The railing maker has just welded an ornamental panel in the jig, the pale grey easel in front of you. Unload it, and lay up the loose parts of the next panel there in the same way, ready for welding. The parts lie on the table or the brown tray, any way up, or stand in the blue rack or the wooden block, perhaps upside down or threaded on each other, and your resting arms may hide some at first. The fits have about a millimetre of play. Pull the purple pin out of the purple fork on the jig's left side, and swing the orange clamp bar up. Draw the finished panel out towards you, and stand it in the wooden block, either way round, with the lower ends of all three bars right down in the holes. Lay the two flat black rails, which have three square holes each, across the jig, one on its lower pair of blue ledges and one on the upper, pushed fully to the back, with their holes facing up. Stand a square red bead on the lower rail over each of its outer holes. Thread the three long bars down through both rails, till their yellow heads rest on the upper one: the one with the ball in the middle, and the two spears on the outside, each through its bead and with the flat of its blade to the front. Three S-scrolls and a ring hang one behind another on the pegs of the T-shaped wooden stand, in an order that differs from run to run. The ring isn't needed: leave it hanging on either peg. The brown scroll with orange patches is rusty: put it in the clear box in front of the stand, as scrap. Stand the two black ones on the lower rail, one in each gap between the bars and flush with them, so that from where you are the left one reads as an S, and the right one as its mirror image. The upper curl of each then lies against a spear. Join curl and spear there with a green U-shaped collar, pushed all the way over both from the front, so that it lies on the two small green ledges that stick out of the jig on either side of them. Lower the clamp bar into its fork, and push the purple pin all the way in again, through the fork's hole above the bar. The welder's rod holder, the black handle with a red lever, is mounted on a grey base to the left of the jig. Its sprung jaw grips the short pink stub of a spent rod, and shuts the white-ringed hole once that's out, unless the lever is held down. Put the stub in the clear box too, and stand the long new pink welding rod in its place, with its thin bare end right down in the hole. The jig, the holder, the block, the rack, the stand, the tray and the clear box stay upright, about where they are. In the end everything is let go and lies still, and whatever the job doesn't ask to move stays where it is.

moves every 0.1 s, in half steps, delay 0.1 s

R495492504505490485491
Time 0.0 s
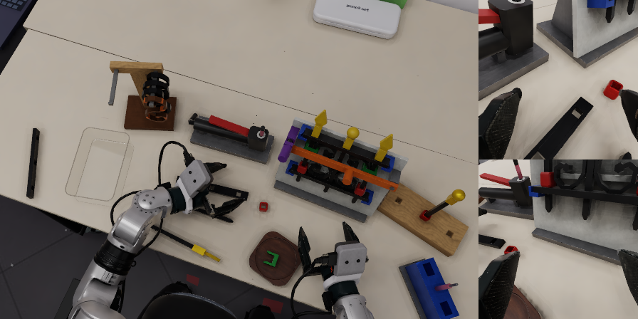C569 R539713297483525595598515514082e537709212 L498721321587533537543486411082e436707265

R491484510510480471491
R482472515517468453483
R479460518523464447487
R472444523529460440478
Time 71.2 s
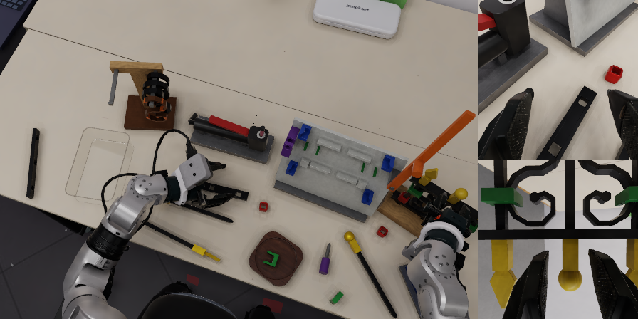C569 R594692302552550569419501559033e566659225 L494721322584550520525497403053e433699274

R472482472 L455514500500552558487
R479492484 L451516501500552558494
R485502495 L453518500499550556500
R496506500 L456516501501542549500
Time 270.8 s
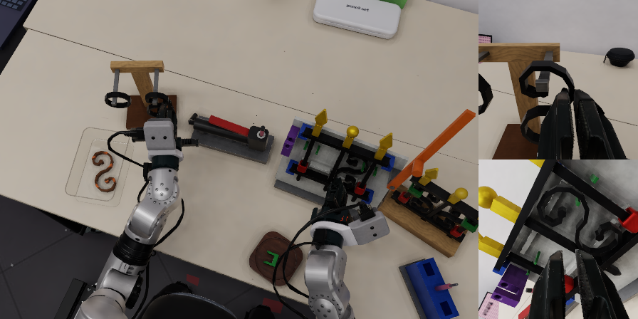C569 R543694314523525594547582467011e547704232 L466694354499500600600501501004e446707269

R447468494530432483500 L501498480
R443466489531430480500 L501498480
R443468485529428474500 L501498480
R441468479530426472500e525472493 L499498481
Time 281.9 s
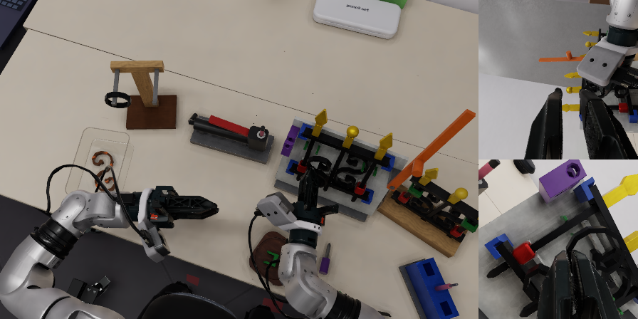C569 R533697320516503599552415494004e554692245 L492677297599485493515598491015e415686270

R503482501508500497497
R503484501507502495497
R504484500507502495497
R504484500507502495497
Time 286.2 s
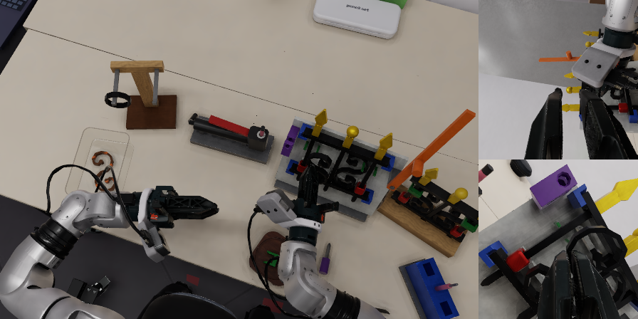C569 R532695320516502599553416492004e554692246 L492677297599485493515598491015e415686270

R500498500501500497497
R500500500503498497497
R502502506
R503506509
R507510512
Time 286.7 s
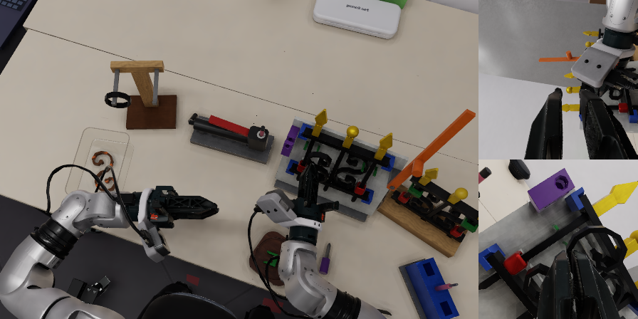C569 R533694321516500599552415491004e554692246 L492677297599485493515598491015e415686270

R505508513
R504510511
R504510511
R503508508
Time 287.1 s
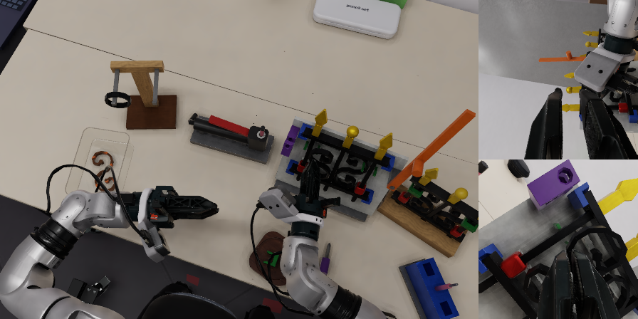C569 R534696323516500599552415491004e554691246 L492677297599485493515598491015e415686270

R500506504
hold
hold
hold
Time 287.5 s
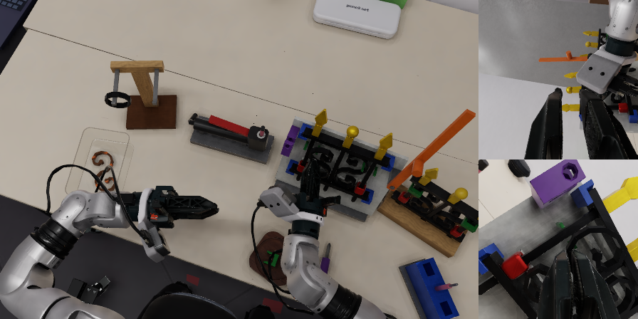C569 R534696324516500599552415492004e553692246 L492677297599485493515598491015e415686270

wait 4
R502502499497500503497
R502504499496502506497
R504504500495502508497
R505504502495502510497
R505504502495502510497
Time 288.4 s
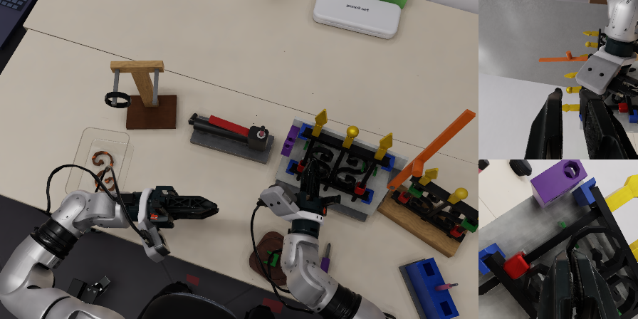C569 R534697324516502599554416493004e553692246 L492677297599485493515598491015e415686270

R505502502493502511497
R505504502493502509497
R507504502493502509497
R503502503493502509497
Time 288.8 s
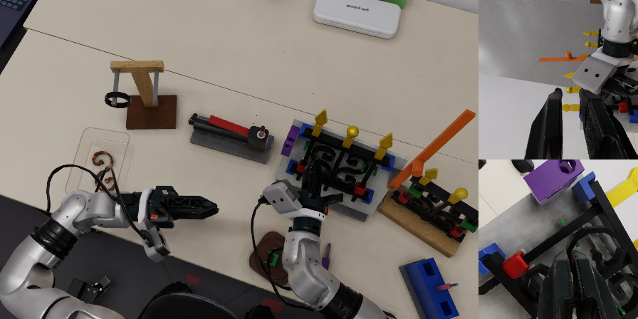C569 R535697325517506598558419495004e553691247 L492677297599485493515598491015e415686270

R503502503490500508497
R503504503489500506497
R503504503491500503497
R505504502491500503497
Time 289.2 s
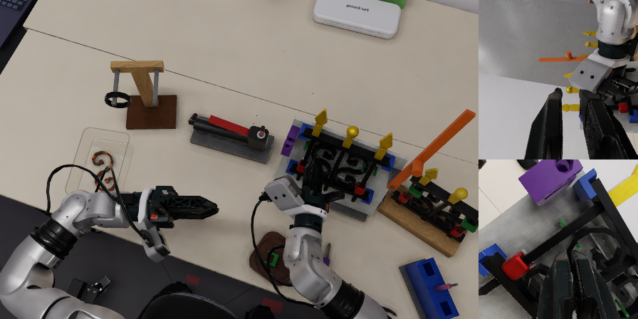C569 R535697325517511598560420499004e553691248 L492677297599485493515598491015e415686270

R505504502490500502497
R505506502489498500497
R505506502489498498497
R505506502490498495497
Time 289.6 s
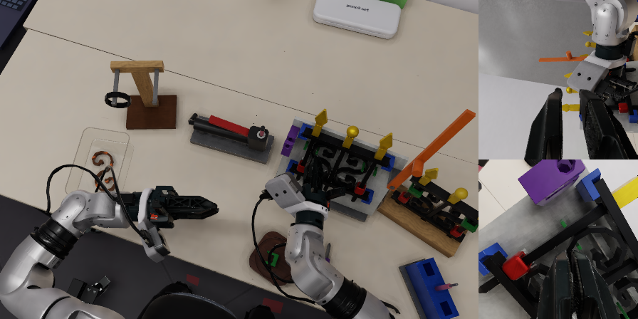C569 R535697326515516598560420504004e554689249 L492677297599485493515598491015e415686270

R503508501490498495497
R503506501493500498497
R500500500500500500497
hold
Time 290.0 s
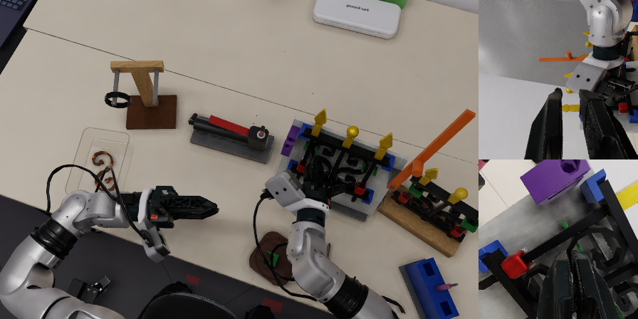C569 R535697326515519597558419507004e554688249 L492677297599485493515598491015e415686270

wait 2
R500500500500500500514
R500500500500500500508
hold
R504496500
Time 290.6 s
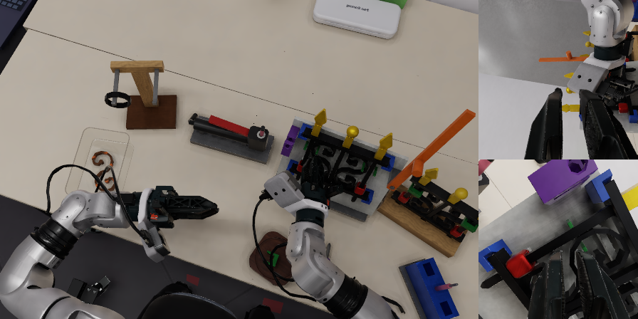C569 R535698326514519597558419508011e554688249 L492677297599485493515598491015e415685270

R504496500
R504496500
R504494500 L508520499485498512500
R504492500 L515540499470494522500
R503490484 L518560497452492533500
R500488466 L519570495443490536500
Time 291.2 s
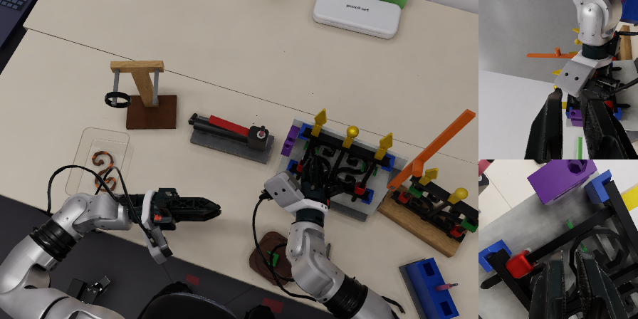C569 R534698326514519597558419507011e554688249 L494683297600496497503597477015e413683269

R495488457498498501500 L519578493434488540513
R489494459494494500500 L518582491428488542513
R474494471487478499500 L521588488424492543518
R463494482482464498500 L524592485422498544512
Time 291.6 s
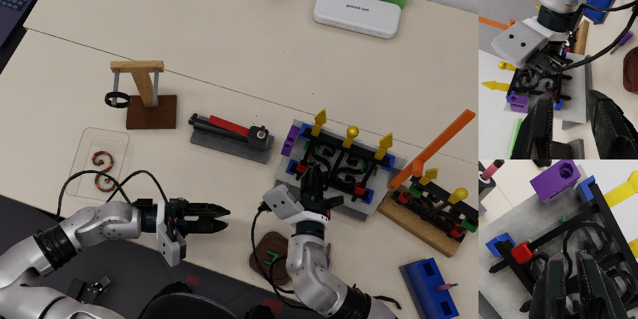C569 R533695320510520598558419511011e557685246 L497697296598520500484579441033e414681271

R451500478472450493500 L530598478423504546513
R441508467465442492500 L537602473422508548508
R447516449459444487500 L535598472424506549505
R454520438457446486500 L530592472426502549500
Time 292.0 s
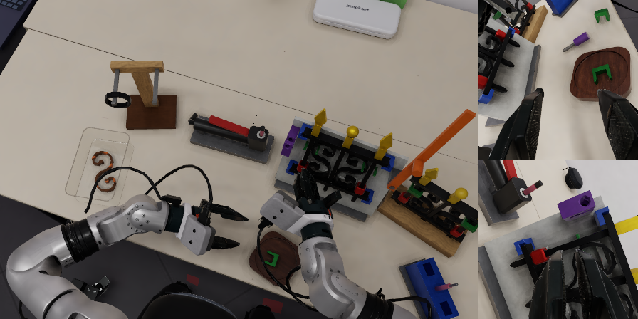C569 R526693315482536592544420540011e562675242 L504712292590541482465540415046e421686277

R465522434458454486500 L520578473434498541500
R474522435460462485500 L516562475443496536500
R484518457473478491500 L507536485465498521500
R494514477486492497500 L502516493485500510500
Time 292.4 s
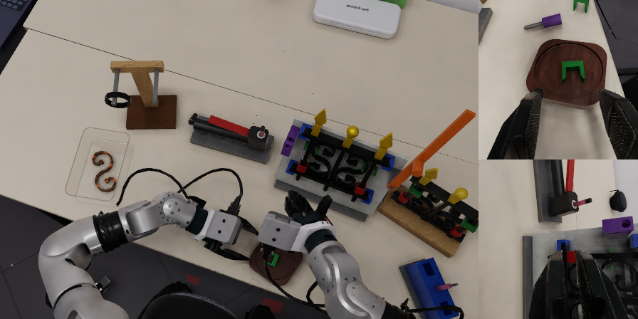C569 R521695305466555576524427564011e565667238 L508723288581550468462501407046e429690282

R501512491492500501500 L499504498
R505508496 L503500497
R508508497 L503498497
R508506497 L503498497
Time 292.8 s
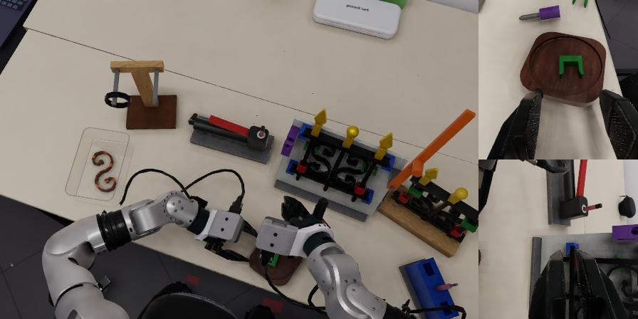C569 R520695304465556575523428565011e565666238 L507724288580550467463499407046e430690282

R506506498 L503498497
R506506500 L503498497
R508506499 L503498497
R506506500
R506506498
R506506500
R506506500
R508506499
R506506498
R506506498
R508506499
R508506499
R506506500
R506506500
R508506499
R508506499
R506506500
R506506500
R508506499
R508506497 L513508495
R506506498 L523514492503498501500
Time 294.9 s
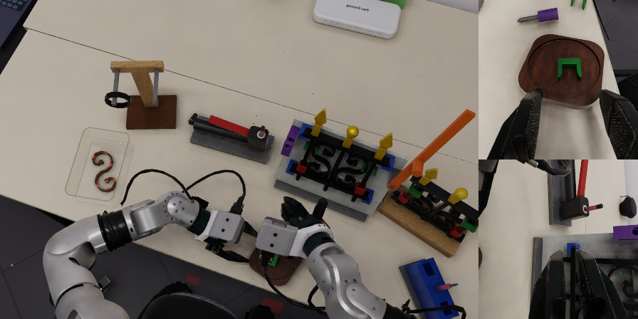C569 R520696304465556575523428565011e565666238 L509724286580549466461499408046e431691282

R508506499 L519518495
R508506499 L512518498
R506506500 L514516497
R508506499 L514516497
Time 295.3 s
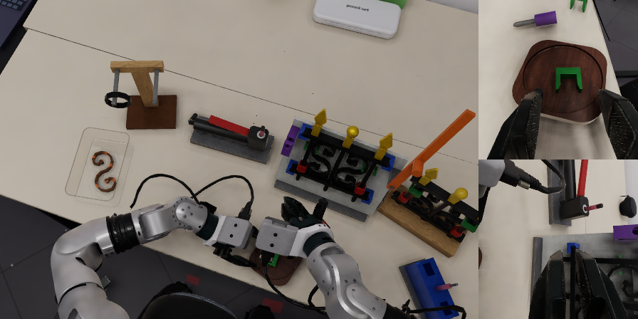C569 R520696304465556575523428565011e565666238 L512726285580550467462500408046e433692282

R508506499 L512514498
R506506500 L506512500
R508506499 L506512500
R508506499 L508512499
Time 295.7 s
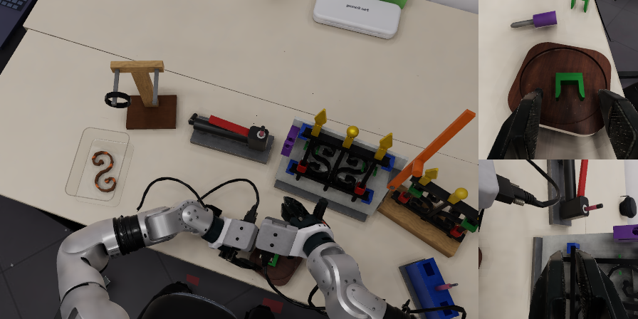C569 R520696304465556575523428565011e565666238 L514727284580550467462499408046e435694282

R506506500 L509510497
R508506499 L504508499
R508506499 L500506500
R506506498 L501506502498500501468
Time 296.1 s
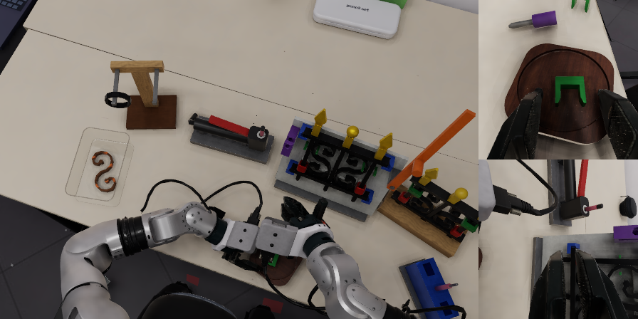C569 R520696304465556575523428565011e565666238 L515728284580550467462500408046e436694282

R506506500 L500504500498500501468
R508506499 L498504501498500501481
R508506499 L498502501500500500491
R506506500 L498502501500500500491
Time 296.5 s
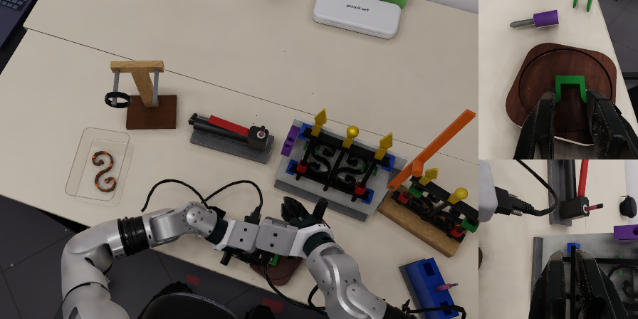C569 R520696304465557575523428565011e565666238 L516728284580550467462499407024e436694282

R508504499 L498502501500500500491
R508506499
R506506500
R506504500
R506506500
R506506500
R506504500
R506504500
R506506500
R506506500
R506504500
R506504500
R506504498
R506504498
R506504500
R506504500
R506504500
R506504500
R506504500
R506504500
R506504500
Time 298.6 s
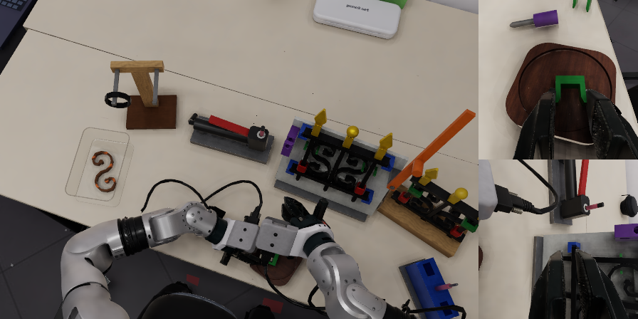C569 R520696304465557574523429566011e565666238 L516728284580550467462499407024e436694282

R504502500
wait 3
R499498498494500517500 L500480500
R494496496489500534500 L498460501
R484492497483498553500 L495448515512496493490
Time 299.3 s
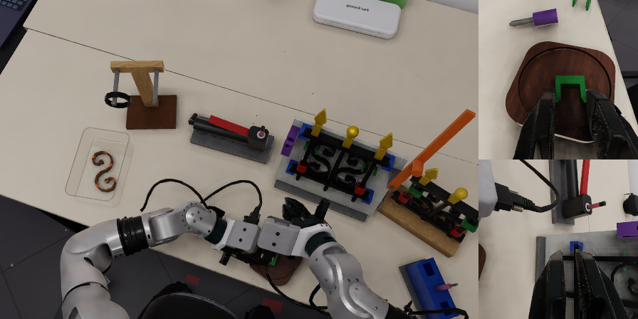C569 R520697304461557572530433568011e566667237 L514727284579552467462498407024e435693282

R475488501482496562500 L493440528523496483490
R472484504481496571507 L483434551540494470490
R470484507480496578507 L476426567553492463490
R476484505479496582509 L486442548541496472490
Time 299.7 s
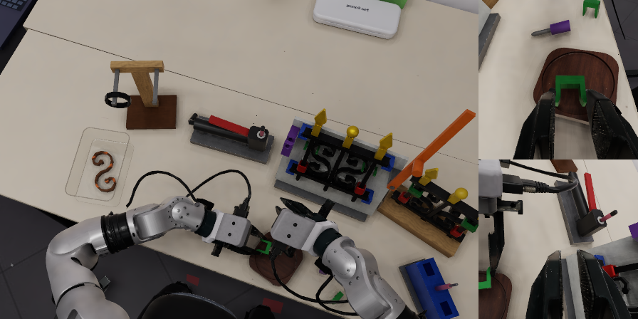C569 R516696304439546565551460576017e566672234 L510719292586547480468519407024e430690282

R484486502477498583505 L501460521523500483490
R490484495477498581505 L508478505509502490490
R491480493477496583500 L506486504504500494490
R495480493477496583500 L491448533527494481490
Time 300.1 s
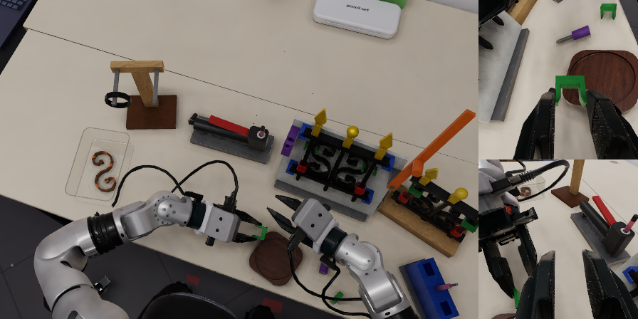C569 R514696303422521559561500580024e564681233 L510715294589544484469530410024e425688280

R500480494477496583500 L476408562552488468490
R502478495479494576500 L477384560571488461490
R504476494480492573500 L489380545577492461490
R505478496481492565500 L491400527570494464490
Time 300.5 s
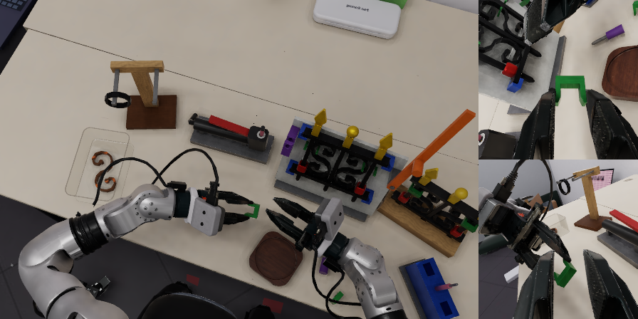C569 R513694302417491556549538579024e561688232 L506701304595530504484562423024e421686277

R507482495484494559500 L485418523562494466490
R503488497489496538500 L490448512538496477490
R501490497494498519500 L496468506521498488490
R499492498498498507500 L498484505507498495490
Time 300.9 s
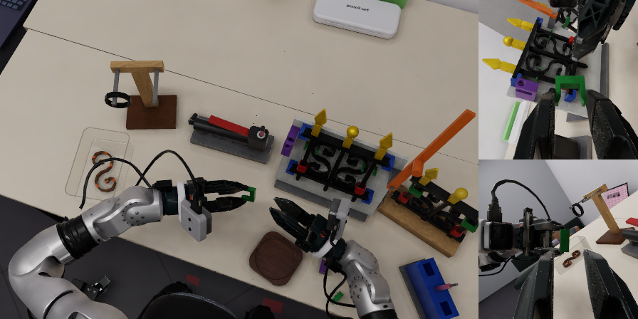C569 R514692302421476556537554576024e559692233 L504692307598515513495581442024e419685275

R497494497 L499490503
R497494497 L500490500
R495494498 L500490500
R497494497 L501492502
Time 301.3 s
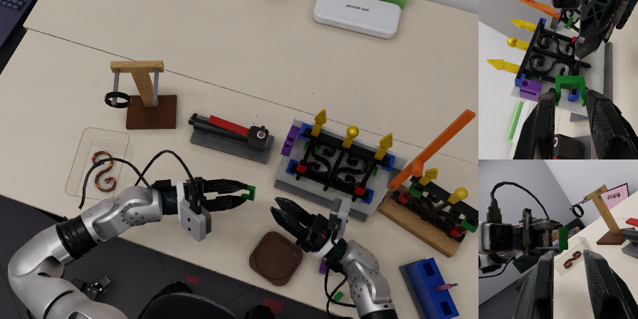C569 R514692302421476556537554576024e559692233 L504692307598514513496581442024e418685275

R497494497 L499492503
R494494496 L499492503
R495494498 L499492503
R495494498 L500490504
R494494496 L500490504
R495494498 L499490503
R495494498 L499490503
R497494497 L499492503
R497494497 L501492502
R495494498 L501492502
R495494498 L501492502
R494494496 L501490502
R494494496 L501490502
R495494498 L501492502
R497494497 L501492502
R494494496 L501492502
R497494497 L501492502
R495494498 L501492502
R494494496 L501494502
R496494495 L500496500
R494494496
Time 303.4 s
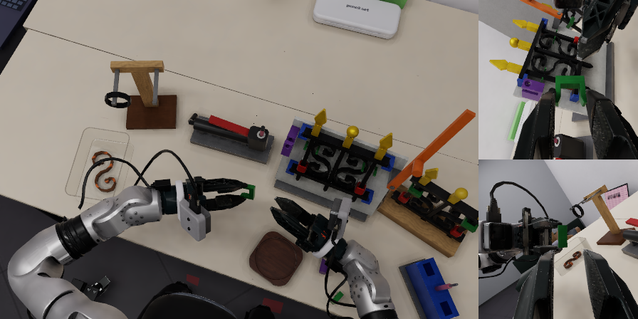C569 R514692302421475556536554576024e558692233 L504691308598514514496582443024e418685275

R494494496
R484492502
R471488509
R464488513500496500500
R464490511
R472496506
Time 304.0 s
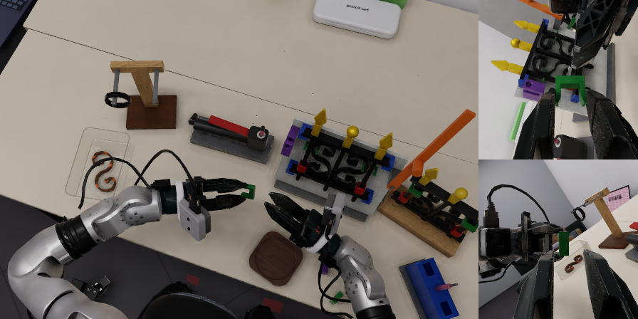C569 R511690305421475556536554576024e557693235 L504691307598513513497582443024e418685275

R478496504
R478494504
R476492505
R477494502
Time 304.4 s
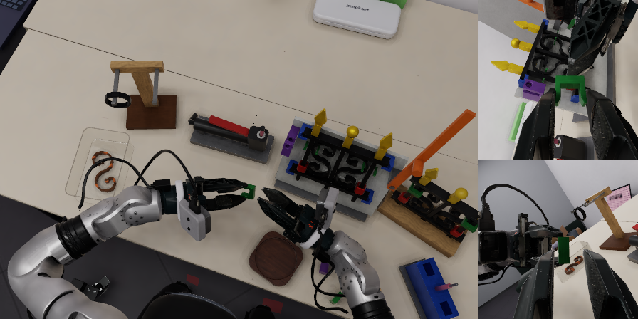C569 R508690306421475556536554576024e557693237 L504691307598513513497582443024e418685275

R480494503
R478494504
R480494503
R487498500
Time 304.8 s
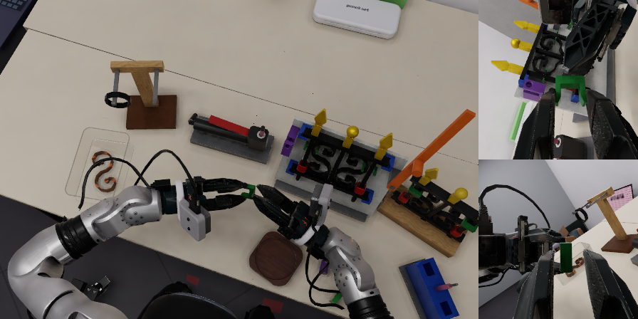C569 R506689307421475555536554576024e556694238 L504691307598513513497582443024e418685275

R490498497
R492498496498498501475
R492498496498498501475
R493498498498498501489
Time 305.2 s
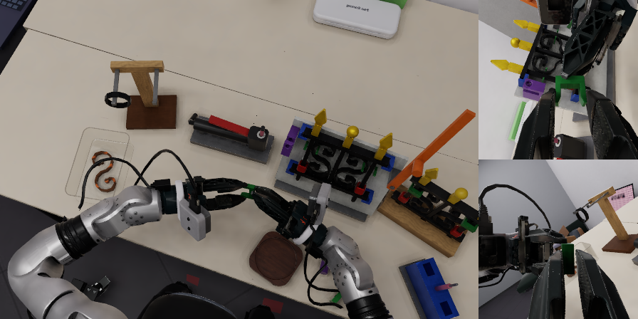C569 R506689307420475555535554576009e556694238 L504691308598514514497582443024e418685275

R495498498498500501491
R495498498498500501491
R495498498498500501491
R495500498
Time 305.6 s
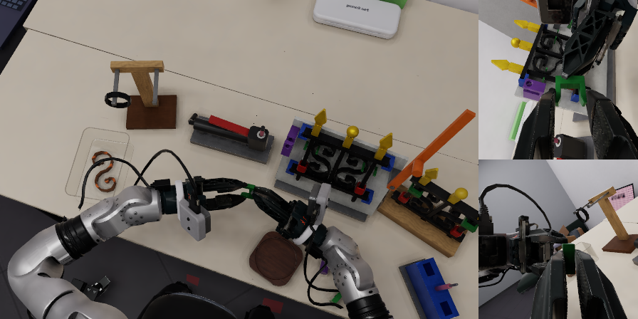C569 R506689307420475555535554576009e556694238 L504691308598513514497582443024e418685275

R495500498
R495500498
R495500498
R495500498
R495500498
R495500498
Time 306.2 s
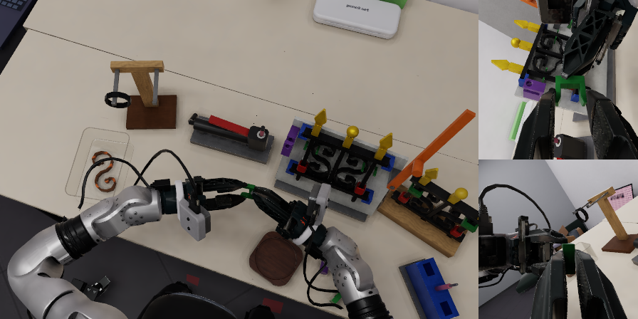C569 R505689307421475556536554576009e556694238 L504691308598513514497582443024e418685275

R495498498
R496498500
R495500498 L500500500500502500514
R495500498 L500498500500502500513
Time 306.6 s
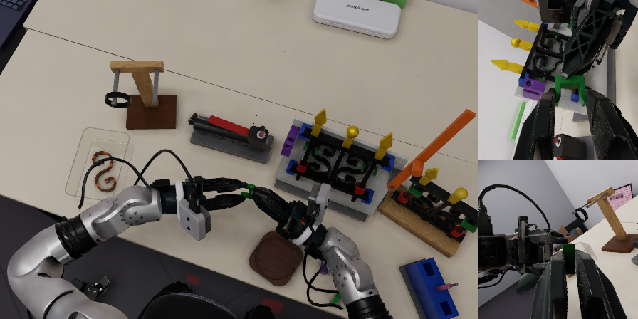C569 R505690308421476556537555575009e556694238 L504690307598513513496582443028e418685275

R495496498 L501500502500500500508
R497496497 L500502506
R497496497 L498502507
R497494497 L498502507
R497494497 L482500503
R497496497 L464498501
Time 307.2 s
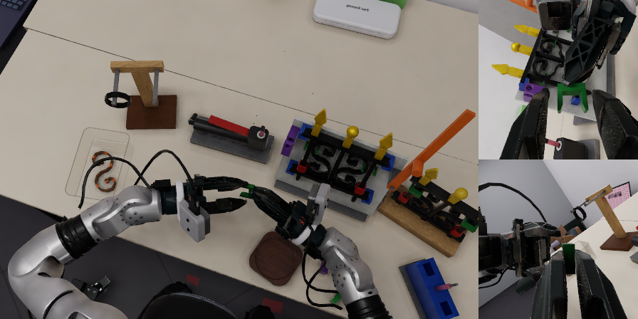C569 R505690308421477556537556575009e556694238 L503690307598513512496583444036e417684274

R497494497 L452494498
R497494497 L454488498
R504498499509498484491 L470488500
R510500498514500463491 L487494505
